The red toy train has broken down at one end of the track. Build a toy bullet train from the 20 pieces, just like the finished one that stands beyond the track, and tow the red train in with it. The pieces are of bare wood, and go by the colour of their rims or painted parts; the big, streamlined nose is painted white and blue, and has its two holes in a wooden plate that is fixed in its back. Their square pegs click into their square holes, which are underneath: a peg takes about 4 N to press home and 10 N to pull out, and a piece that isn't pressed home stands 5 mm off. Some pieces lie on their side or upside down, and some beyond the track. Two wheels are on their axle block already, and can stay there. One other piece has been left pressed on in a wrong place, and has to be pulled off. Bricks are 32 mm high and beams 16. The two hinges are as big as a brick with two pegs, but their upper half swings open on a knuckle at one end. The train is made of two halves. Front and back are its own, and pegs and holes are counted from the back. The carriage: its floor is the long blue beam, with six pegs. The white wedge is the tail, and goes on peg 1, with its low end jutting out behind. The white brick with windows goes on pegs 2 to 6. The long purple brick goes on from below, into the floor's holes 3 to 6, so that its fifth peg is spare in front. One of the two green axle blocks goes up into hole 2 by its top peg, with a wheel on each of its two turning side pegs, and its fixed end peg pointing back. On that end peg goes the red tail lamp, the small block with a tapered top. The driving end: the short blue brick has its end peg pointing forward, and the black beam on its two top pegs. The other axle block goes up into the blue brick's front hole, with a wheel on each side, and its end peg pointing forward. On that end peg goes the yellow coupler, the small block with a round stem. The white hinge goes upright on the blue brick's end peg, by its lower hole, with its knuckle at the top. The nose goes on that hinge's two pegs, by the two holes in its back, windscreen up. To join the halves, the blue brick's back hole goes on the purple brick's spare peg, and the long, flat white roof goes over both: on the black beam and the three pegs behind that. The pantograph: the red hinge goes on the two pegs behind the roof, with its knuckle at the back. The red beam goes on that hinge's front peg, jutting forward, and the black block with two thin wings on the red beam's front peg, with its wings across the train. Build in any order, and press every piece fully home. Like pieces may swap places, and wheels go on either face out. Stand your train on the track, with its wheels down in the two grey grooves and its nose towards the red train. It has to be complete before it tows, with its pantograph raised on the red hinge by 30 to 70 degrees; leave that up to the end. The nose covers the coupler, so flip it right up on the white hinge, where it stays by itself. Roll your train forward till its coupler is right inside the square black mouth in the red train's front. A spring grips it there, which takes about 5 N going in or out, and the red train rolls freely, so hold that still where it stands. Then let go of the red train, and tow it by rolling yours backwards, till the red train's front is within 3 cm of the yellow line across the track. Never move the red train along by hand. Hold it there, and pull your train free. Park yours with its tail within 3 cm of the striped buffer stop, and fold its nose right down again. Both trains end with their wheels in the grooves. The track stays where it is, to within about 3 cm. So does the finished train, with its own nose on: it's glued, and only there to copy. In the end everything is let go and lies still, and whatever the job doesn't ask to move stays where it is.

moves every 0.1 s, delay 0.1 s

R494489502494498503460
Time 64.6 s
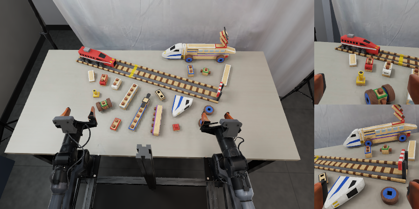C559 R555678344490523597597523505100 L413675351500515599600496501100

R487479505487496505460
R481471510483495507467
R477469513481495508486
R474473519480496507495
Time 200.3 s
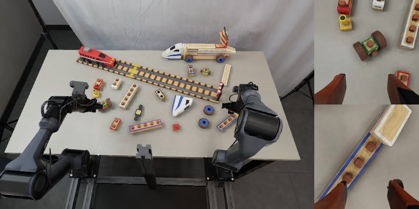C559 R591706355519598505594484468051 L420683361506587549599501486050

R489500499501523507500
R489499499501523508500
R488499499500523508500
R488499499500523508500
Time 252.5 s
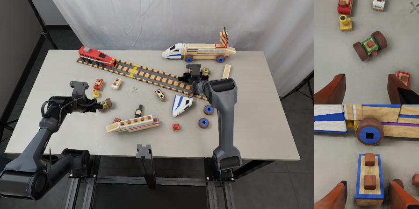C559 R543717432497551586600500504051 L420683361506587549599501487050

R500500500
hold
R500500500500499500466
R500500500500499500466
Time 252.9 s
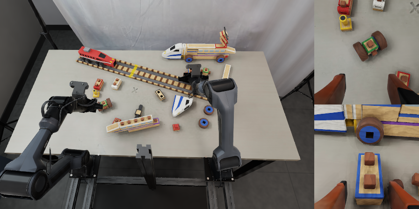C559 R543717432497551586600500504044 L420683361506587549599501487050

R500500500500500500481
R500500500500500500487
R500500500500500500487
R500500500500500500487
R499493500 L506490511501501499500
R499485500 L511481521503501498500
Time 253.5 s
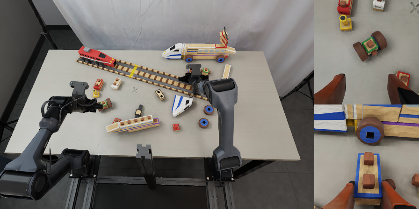C559 R543717432496551586600499505031 L420683361506587549599501487050

R498481499 L513475527504501498500
R489476500503500501490 L516472530504501498500
R479474500506500501490 L518472531504501498500
R471474500507500502490 L520472532503501497500
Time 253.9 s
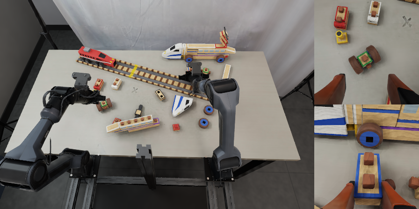C559 R542713432497552585600500504031 L424677369508586550599499485050

R475479500506500501490 L514479523503501498500
R474478499507500501490 L516481523503501498500
R470476498508501501490 L521481526502501498500
R464474496510501501490 L525478531502501497500
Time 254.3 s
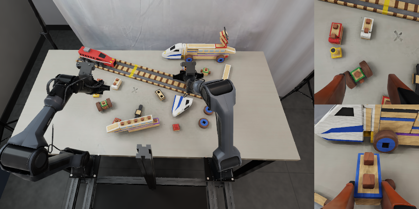C559 R534710431496550587600501504031 L429671376510585552599498485050

R472478497509501501490 L519482523502501498500
R472479494508502501490 L521485522502501498500
R470479491508503501490 L525486523501501497500
R466478488508503501490 L530484528501501497500
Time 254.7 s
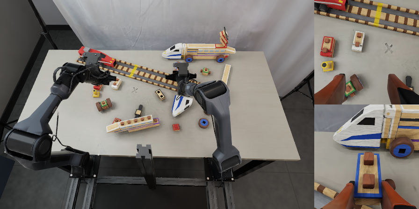C559 R524707429496545589600502504031 L436667385513584552599495483050

R474480491507502500490 L522487521502500498500
R475482488506503499490 L525491519501500498500
R475483483505504499490 L529494521500501498500
R471484478505505499490 L536494524500501497500
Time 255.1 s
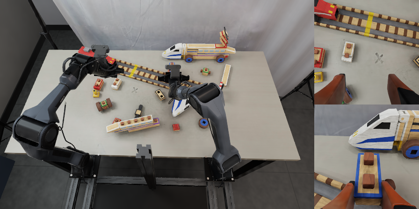C559 R514704425499541591600502500031 L446664393515584552598493483050

R478486484505504500490 L526494517
R480488481504504499490 L527498515500500498500
R481490477503505498490 L531502515499501498500
R479491471502506497490 L538505518498501498500
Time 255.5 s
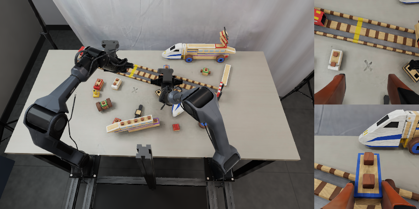C559 R506703419502539592600501497031 L454664398517585550598491482050

R483491478502504498490 L528503512
R486493476501504498490 L528506510498500499500
R488494473500505497490 L531509509498500500500
R486496467499506496490 L537512510497501500500
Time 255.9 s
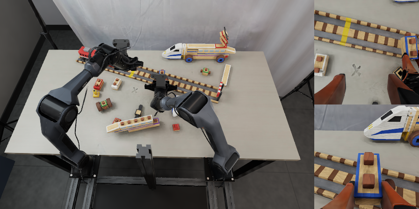C559 R500703410508539592600498492031 L466669403518587547598489482050

R489495475499504497490 L527508506
R492495477499503497490 L526511504498500500500
R494496478499503497490 L529514503497500500500
R494497475499504496490 L535518503497500500500
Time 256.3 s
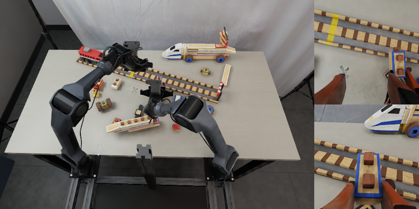C559 R496704401513542590599494488031 L475675405518589543598489482050

R495496481499502497490 L526513502
R497494490 L525514500498500501500
R499493497 L525515500498500501500
R501492499 L526516499498500501500
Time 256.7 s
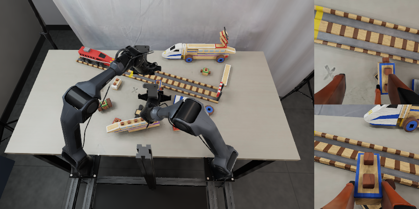C559 R494705396516544588599492487031 L484682405516591538598490483050

R501493500 L523515498498500501500
R501493500 L519511498498500500500
R500494500 L516507498
R500496499 L513504499500500500500
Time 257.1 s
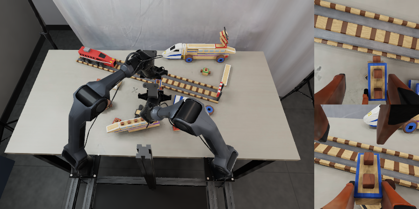C559 R494704396516543589599492486031 L491690404514593535598491483050

L511502499
L510501499500500500500
L509500499
L509500499
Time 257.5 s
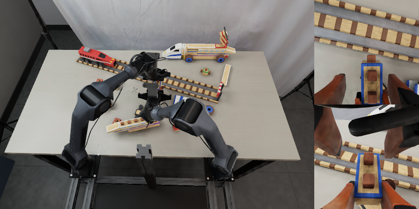C559 R494703396516542589599491486031 L494693403514593533598492483050

L509500499
L508498500501501500500
L506496501
L504494501
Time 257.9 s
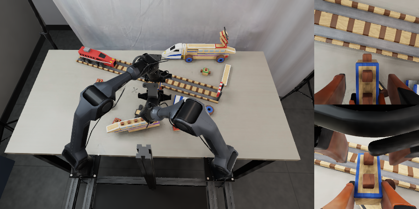C559 R494703396516542589599491486031 L495695402513594532598492484050

L503493501
L503493501
L503493501
L503494500
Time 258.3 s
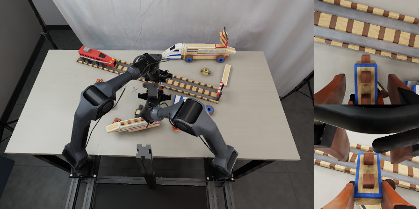C559 R494703396516542589599491486031 L496694403513594533598492483050

L502496500
L501497500
hold
hold
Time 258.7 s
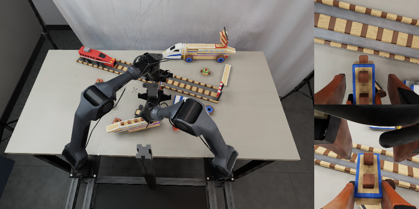C559 R494703396516542589599491486031 L496694403513593533598492483050

hold
L500507503499499500500
L500513506
L500517507
L499519508498499501500
L500517508
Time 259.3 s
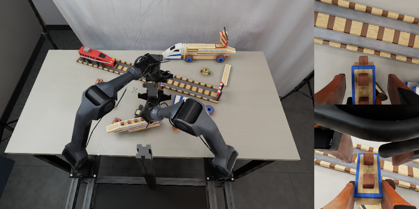C559 R494703396516542589599491486031 L497697403512594532598493483051

L500513508
L500511507
L500509508
L500510508
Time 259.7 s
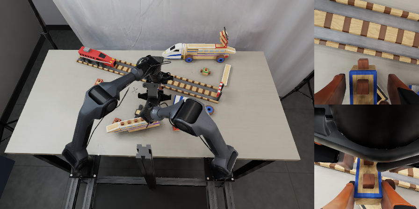C559 R494703396516542589599491486031 L497700404511594531598494483051

L500509508
L500508507
L500506506
L499504506500499499466
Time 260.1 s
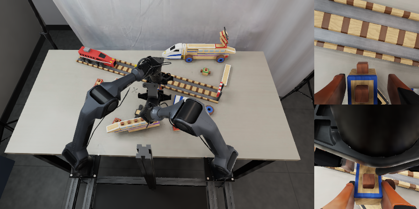C559 R494703396516542589599491486031 L498703405511594531598494483051

L499503506501499499466
L499502505501499498480
R498501500 L501502504501499498487
R498501500 L501502504501499499487
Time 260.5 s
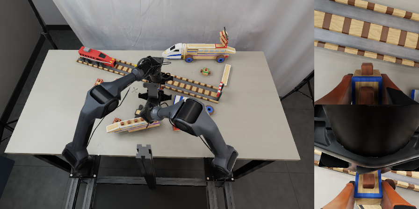C559 R495703396517542589599491485031 L497703405511595531598494483031

R498501500 L501502504501500499487
R498501500 L501502504
L500502503
L500502503
R498501500 L499502502
R498500499 L498501501
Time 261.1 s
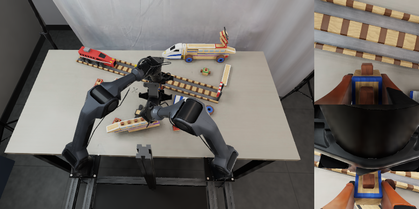C559 R495703396518542589598491485031 L498703405512594531598493483031

R498500499 L498501501
L499500501
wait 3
R499499500501500500521
R499499500501500500521
R500499500500500500514
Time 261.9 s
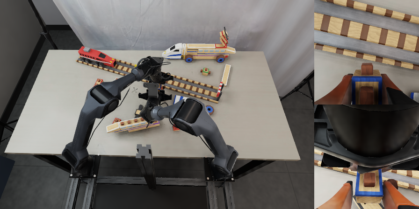C559 R494703396516542589599491486043 L498704407513594532598492484031

R504500502 L500498495
R505496493 L501498494
R504492483 L500498494
R509487473496497494500 L500498495
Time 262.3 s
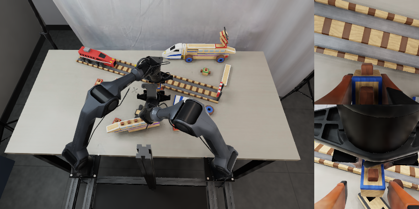C559 R493702394515542589599492487051 L497704407513594532598492484031

R516484468492493488500 L500497497
R526484470490489484500 L501497498
R533487474488488483500 L501497499
R525494482491491488500 L502497499
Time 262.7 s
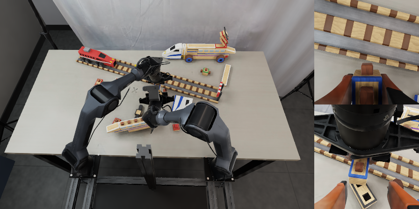C559 R497694385512547588598481497051 L496704407511594531599493485031

R529496494494497493500 L502498499
R536495502496503497500
R544493506497506498500
R533496505497505498500
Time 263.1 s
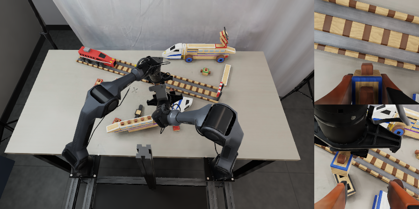C559 R506690382512551585597474502051 L497704406512594531599493484031

R533497507499507500500
R536497509500510502500
R543495512501513503500
R532496510501510502500
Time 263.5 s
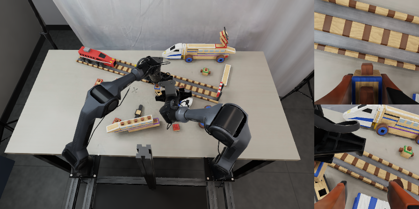C559 R517688384518551584597475494051 L497704406512594531599493484031

R533495509502510503500 L501488500502502499490
R538493508503512503500 L502476499503505498490
R545492510504514504500 L503467498505507497490
R535494507503511503500 L502475497503506498490
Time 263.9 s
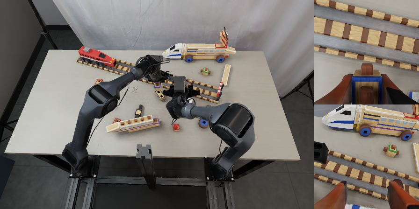C559 R528685387526549583596479482051 L497699407514593534598492481031

R536494505503512502500 L503473497504507498490
R540493504503513503500 L504471496504508497490
R547491504504515503500 L506464496506509496490
R537494503503511502500 L505473497504506497490
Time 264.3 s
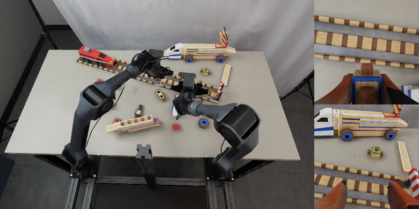C559 R539682389534547581594485469051 L498689406519590538596491472031

R537494501504511502500 L507475494504508498490
R540493499504513502500 L509475490504510499490
R546492499505515503500 L511471486505512500490
R535495498503512501500 L509478489504509499490
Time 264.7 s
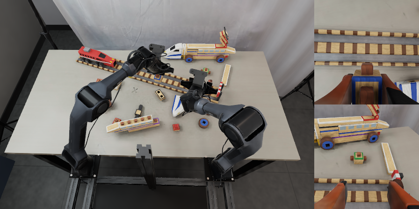C559 R550680390543545579590490457051 L500679405524588542593492463031

R536495496503512501500 L510485486503510500490
R540494494504513502500 L511490482502511502490
R547492493505515503500 L513493477502513504490
R535494494504511501500 L510497481501510503490
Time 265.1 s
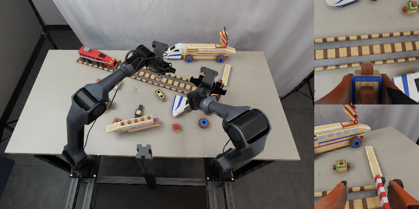C559 R562677389551543574584495445051 L503672400529585543588495452031

R535495492504511501500 L509502480500510504490
R539494490504513501500 L508505477500511506490
R546493487505515502500 L510506473500512507490
R534495490504511501500 L507505480499509505490
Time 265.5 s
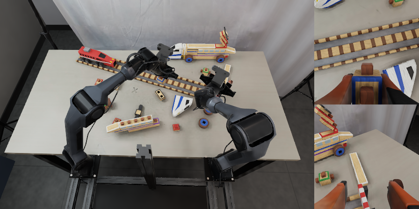C559 R573674387559540570576500435051 L506671393530586541581499442031

R533495488504511501500 L506507480499509506490
R536495485504513501500 L505509478500510507490
R543493482505515501500 L506511472500512508490
R545493478506516501500 L506514469499513509490
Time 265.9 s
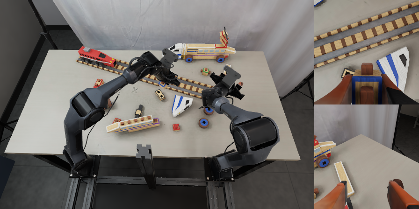C559 R584672383567538564567506426051 L508672386530588538574504433031

R544493476506516501500 L505517469499513510490
R542493476506516501500 L503518471499513510490
R529496483504511500500 L501524469498513511490
R516499490502506500500 L500528467497512513490
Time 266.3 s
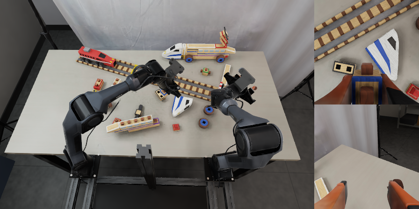C559 R596669376576535555554513417051 L510676376526590534562511423031

R507501495 L499527471497510512490
R505502496 L498529471497510512490
R504502497 L496533470497510513490
R504503497 L495532473497510513490
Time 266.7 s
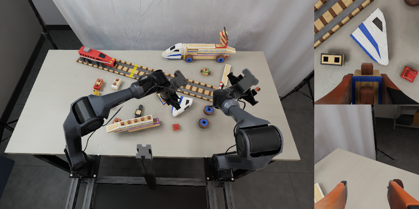C559 R598669375577534554552515416051 L510683366520593530551516415031

R503502498 L494533472497510514490
R502501498 L493536471497511515490
L492534474498509514490
L491534475498509514490
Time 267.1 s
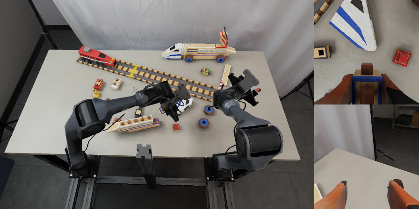C559 R599669374578534553551514415051 L509691356511596527538521410031

L491530478498508513490
L491528480498508512490
L491525482498507511490
L492519488498504508490
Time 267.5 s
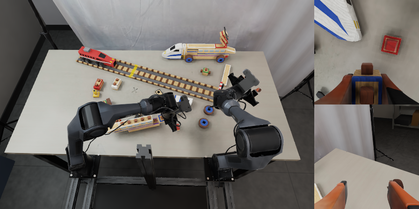C559 R599669374578534553551514415051 L508698349503597526527524407031

L493518492499503506490
L493518494499502506490
L494519495499502506490
L494518495499502505490
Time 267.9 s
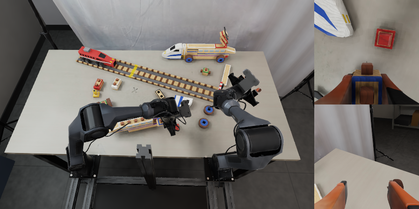C559 R599669374578534553551514415051 L507701347500597526522525406031

L494518495499502505490
L495518495499502504490
L497517495499502504490
L498515496499501503490
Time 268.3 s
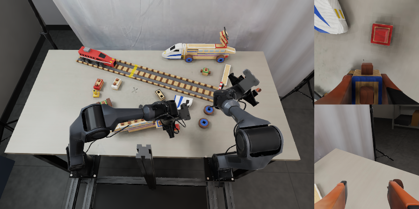C559 R599669374578534553551514415051 L505704345497597525520525405031

L498512498
L498511499
L498510499
L497510499
L497510499
